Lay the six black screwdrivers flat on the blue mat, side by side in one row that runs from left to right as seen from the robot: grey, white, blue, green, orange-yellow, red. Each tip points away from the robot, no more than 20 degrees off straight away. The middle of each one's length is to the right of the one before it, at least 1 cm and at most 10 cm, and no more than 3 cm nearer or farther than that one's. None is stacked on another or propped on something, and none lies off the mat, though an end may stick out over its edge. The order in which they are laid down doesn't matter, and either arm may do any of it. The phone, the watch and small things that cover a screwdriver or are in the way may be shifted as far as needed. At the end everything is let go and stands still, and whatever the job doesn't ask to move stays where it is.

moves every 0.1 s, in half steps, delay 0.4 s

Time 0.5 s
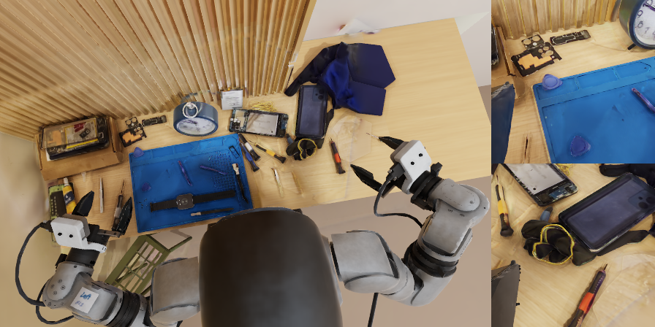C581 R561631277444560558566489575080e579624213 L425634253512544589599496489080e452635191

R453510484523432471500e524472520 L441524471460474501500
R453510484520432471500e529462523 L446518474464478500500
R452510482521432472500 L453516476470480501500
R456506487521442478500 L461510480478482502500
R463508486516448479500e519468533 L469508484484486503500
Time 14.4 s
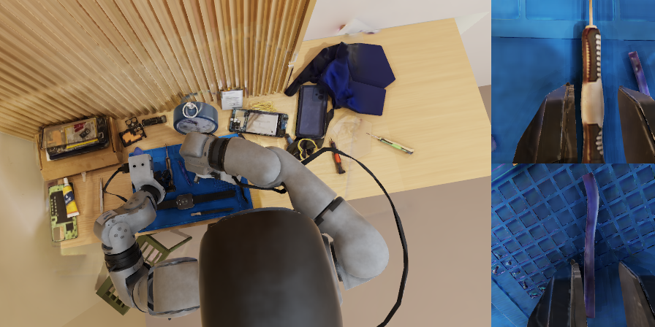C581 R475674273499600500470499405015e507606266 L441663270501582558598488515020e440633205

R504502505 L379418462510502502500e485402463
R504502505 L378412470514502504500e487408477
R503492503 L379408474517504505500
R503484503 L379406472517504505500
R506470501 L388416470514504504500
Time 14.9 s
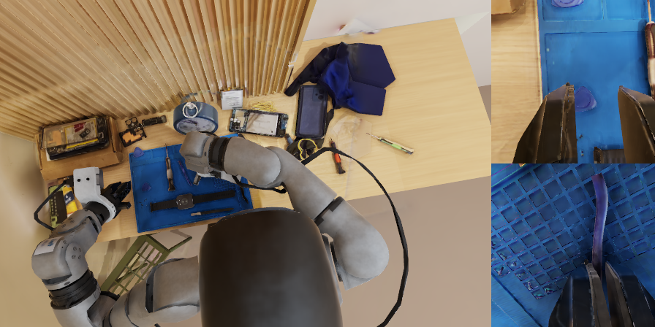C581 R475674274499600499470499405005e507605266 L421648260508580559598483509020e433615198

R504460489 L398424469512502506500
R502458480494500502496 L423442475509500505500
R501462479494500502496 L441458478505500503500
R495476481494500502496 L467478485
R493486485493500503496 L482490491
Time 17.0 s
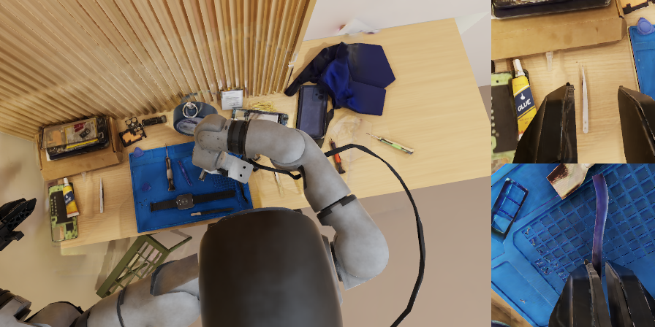C581 R484666276501600503455503411005e521605274 L390626251510573567599485503020e428596203

R573494467498570504496
R564494471499564506496e585500488
R558496476501560507496e573492485
R543514480500540503496
R532530479497524503496
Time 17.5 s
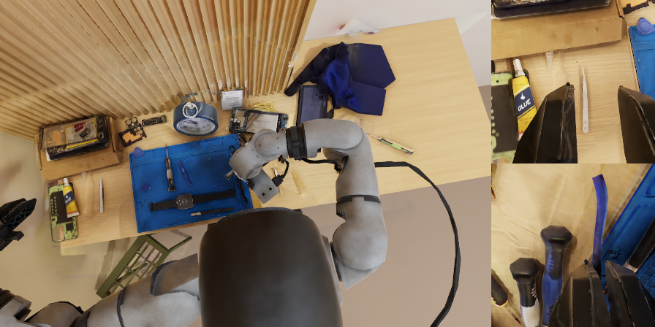C581 R505667270503600501414503449005e546610278 L390626251510573567599485503020e428596203

R516540487498508501496
R512546493
R505538493
R502526493e494504502
R501514492500498500514e493498503
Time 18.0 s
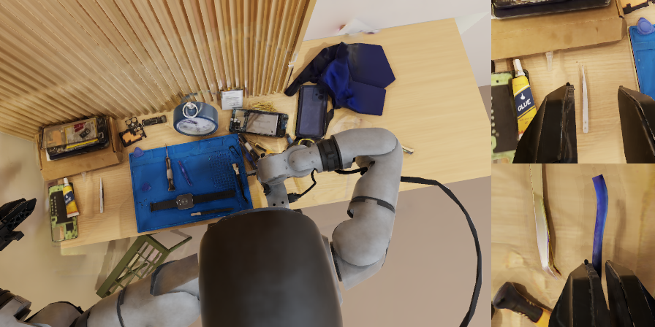C581 R515669267501600500403501478005e558611276 L390626251510573567599485503020e428596203

R501510489499498498510
R500508487497498500506
R498504488
R500504490
R501504492
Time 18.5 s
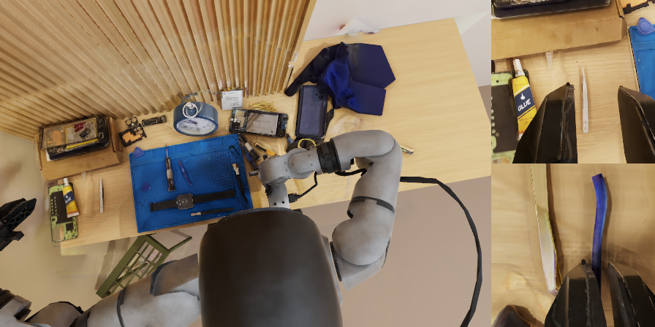C581 R515674268502600501402502478015e558612275 L390626251510573567599485503020e428596203

R499504493
R501502494
R499476498
R496452501
R475444523500480500506
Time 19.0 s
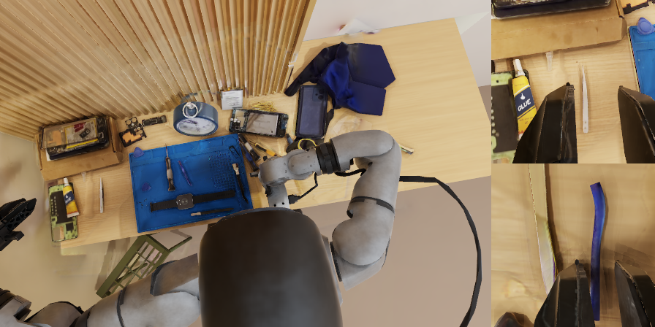C581 R515674267501600500403502478015e558612275 L390626251510573567599485503020e428596203

R453452541498460501506
R452468546498456501500
R459478538496464501500
R475486523497482503500
R484488513497494503500
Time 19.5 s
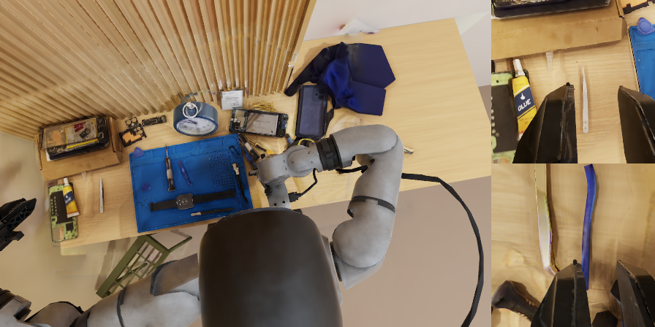C581 R512667270502600503406503465019e555608277 L390626251510573567599485503020e428596203

R492490506
R492490506
R489490506
R489490506
R494494505
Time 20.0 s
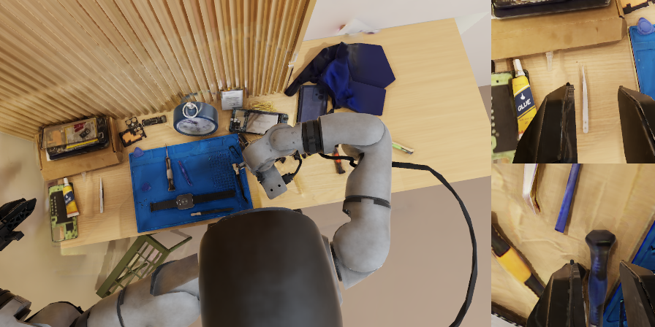C581 R508665274503600501413503450020e549604280 L390626251510573567599485503020e428596203

R497496503
hold
hold
hold
hold
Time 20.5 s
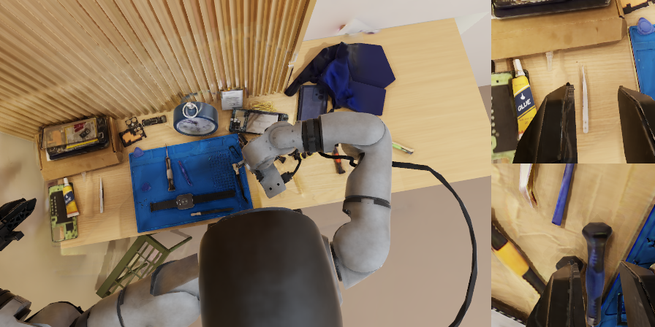C581 R507664275501600500413501451020e549604280 L390626251510573567599485503020e428596203

R495514507
R489526512
R492538512
R501546507
R507544502
R507540499
R509532498
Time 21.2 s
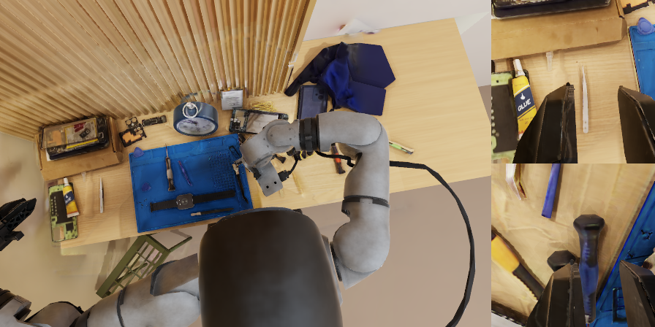C581 R504666276499600500412499452020e547605280 L390626251510573567599485503020e428596203

R509526498
R507516497502496496481
R509512495502496496481
R508510494500496497489
R508510494499496496489
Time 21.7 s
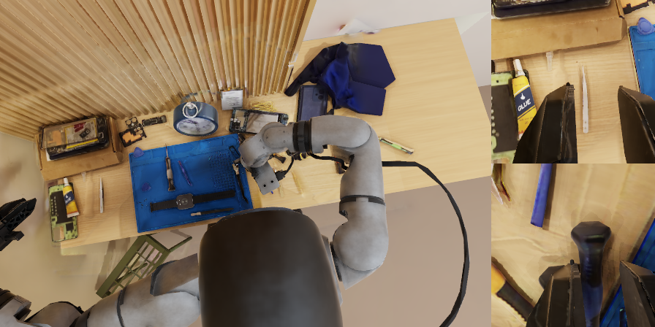C581 R504673277499600500412499452020e546608279 L390626251510573567599485503020e428596203

R508510494499498496489
R509504492
R510498490
R510478490
R507460497
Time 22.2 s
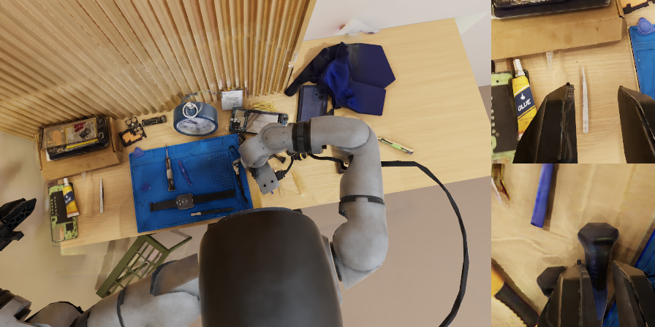C581 R504673277500600501413500451013e546608279 L390626251510573567599485503020e428596203

R502452496
R496452495
R496470495
R496486498
R497494500
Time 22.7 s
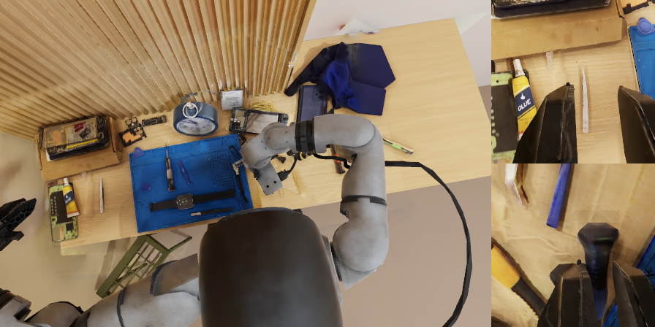C581 R505668277502600501413502450013e547606280 L390626251510573567599485503020e428596203

R497496500
R497496503
R497496503
R498496501
hold
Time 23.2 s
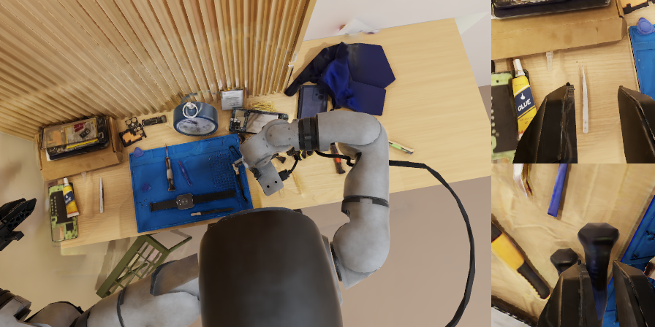C581 R505665276502600500413502450013e547604280 L390626251510573567599485503020e428596203

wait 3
R471500495498508504490
R440500489498516507490
R397500483496528514490
R374498484494538515490
R368498486495540517490
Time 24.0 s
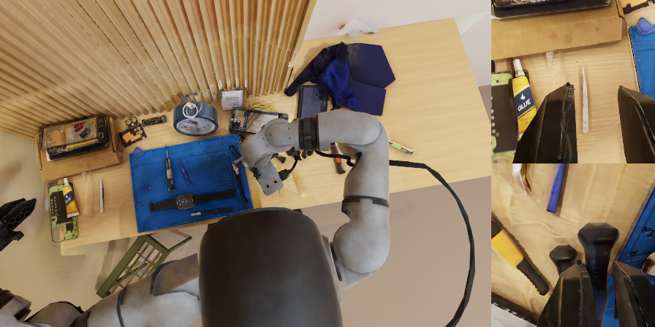C581 R504664276501600501413501451013e544605280 L390626251510573567599485503020e428596203

R374498491496542514490
R408514497496534511490
R433526500496524508490
R468540505499514506490
R484550503
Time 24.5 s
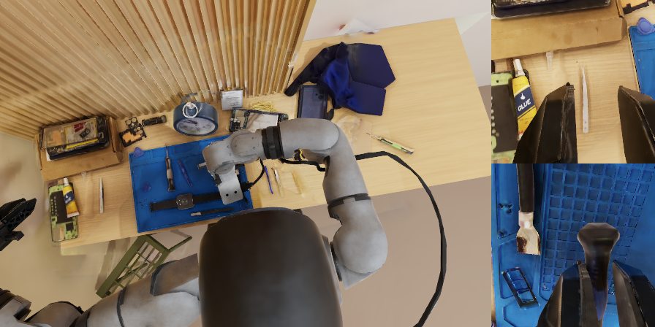C581 R478664271490599498405490471013e529609278 L390626251510573567599485503020e428596203

R500544503
R504532502
R506520501503498497514
R503514497502496496509
R502510496502496496506
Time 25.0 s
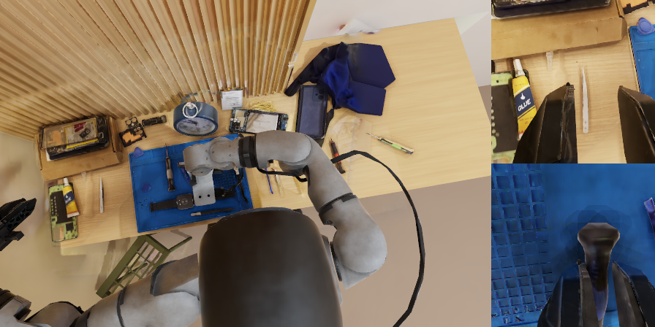C581 R468670270485599496403484484013e521612273 L390626251510574567599485503020e428596203

R505510496
R506508498
R504508499
R503506497
R502504499
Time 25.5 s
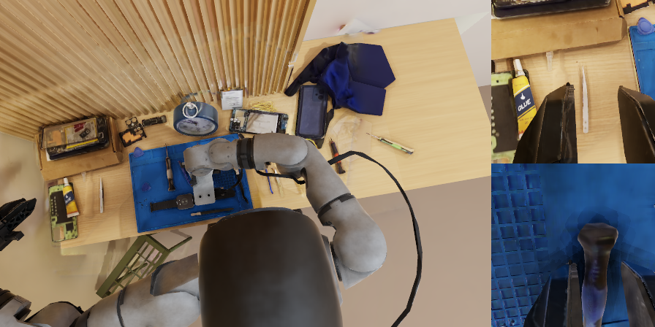C581 R468672271485599497402485484021e520613272 L390626251510574567599485503020e428596203

hold
hold
hold
R506474501
R510448502
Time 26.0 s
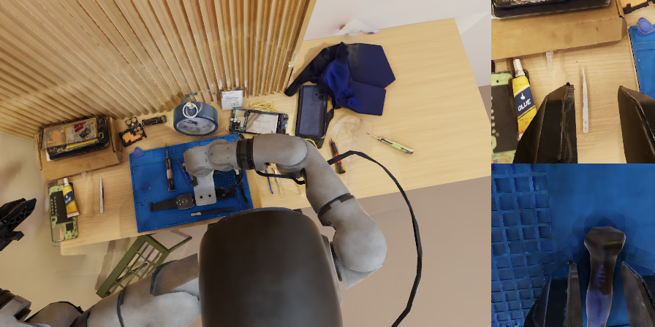C581 R469673271486599497402486483021e520613273 L390626251510574567599485503020e428596203

R538444515500488497500
R564452528499476496500
R594472540501460492500
R606482543502450490500
R608490544504450489500
R605496544504450486500
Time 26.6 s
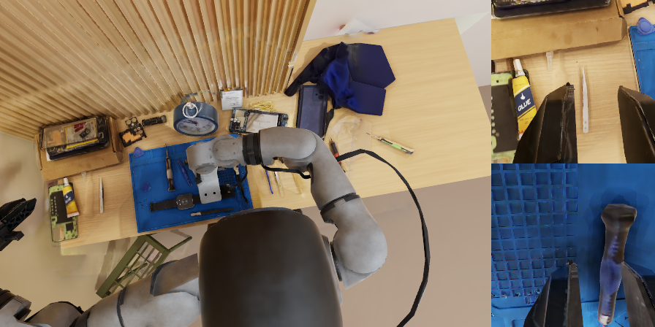C581 R477666275490600500403490477021e526609276 L390626251510574567599485503020e428596203

R582496534504462489500
R562496529504472492500
R534496516502486496500
R513496510502494499500
R503496507
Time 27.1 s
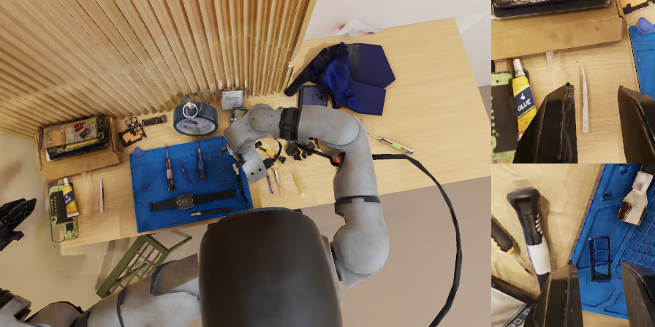C581 R499664284499600499416499446021e539604280 L390626251510574567599485503020e428596203

R502496509
R502494509
R502494509
R502496506
R501498504
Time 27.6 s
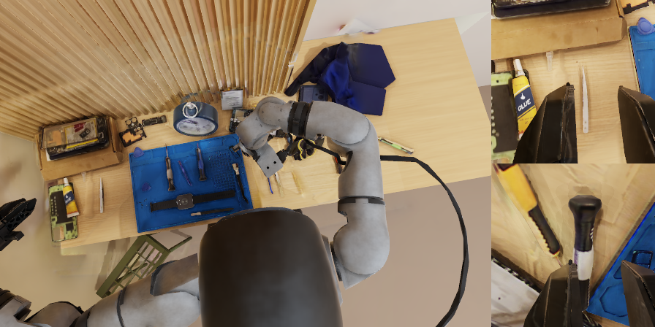C581 R503665286501600500420500440021e542602281 L390626251510574567599485503020e428596203

hold
hold
hold
hold
R502512499
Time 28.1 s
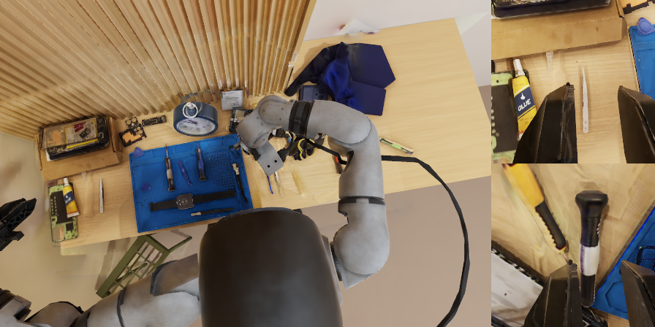C581 R503664287501600501419501441021e542603281 L390626251510574567599485503020e428596203

R505526496500502500500
R505538496
R503544495
R502540496
R502534499
R500526497
R502520496
R502514496499500498479
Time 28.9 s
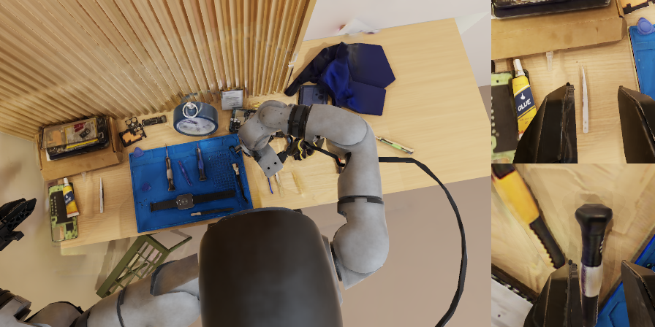C581 R504670286500600500419500441021e542605280 L390626251510574567599485503020e428596203

R501508494499500498479
R501506494499500498489
R501506492497500500489
R502506493497500500489
R502498493488500492490
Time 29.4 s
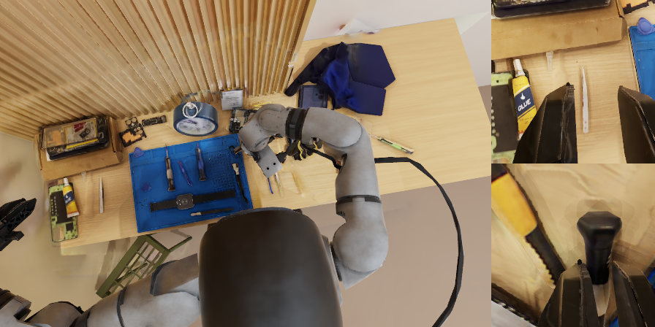C581 R504673287500600501419501442012e541607280 L390626251510574567599485503020e428596203

R501490494480500485490
R503484495472502479490
R505480496468502480490
R511484491476502486490
R520490486487504493490
R521494478493502498490
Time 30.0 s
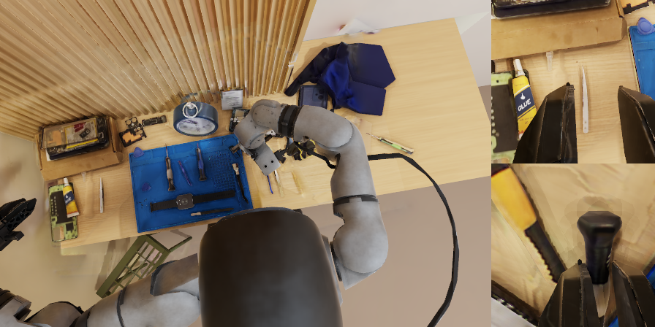C581 R503672287508599494419503441012e536607280 L390626251510574567599485503020e428596203

R520494476
R511482481
R504470489
R499462496
R499460498
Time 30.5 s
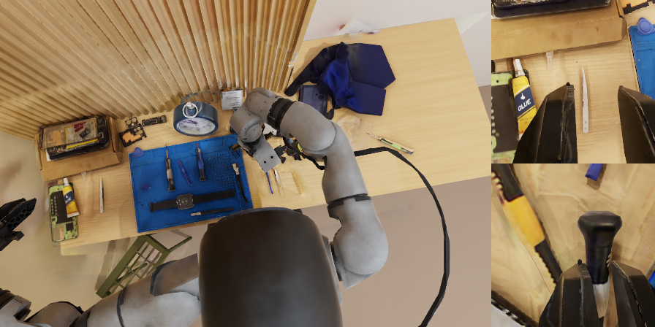C581 R507671284514597483419502442012e531606279 L390626251510574567599485503020e428596203

R499474498
R499486498
R498494501
R498494501
R500494503
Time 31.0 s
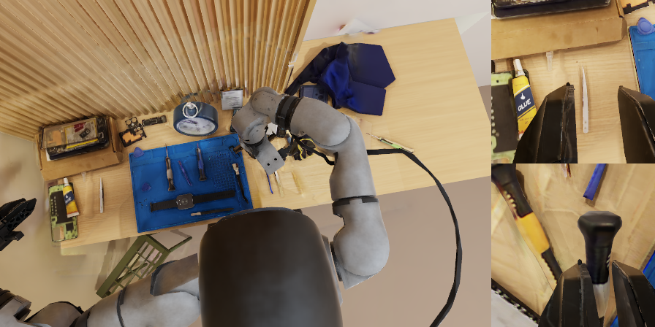C581 R507664282515597482419501441012e535602280 L390626251510574567599485503020e428596203

R500494503
R500496503
hold
hold
hold
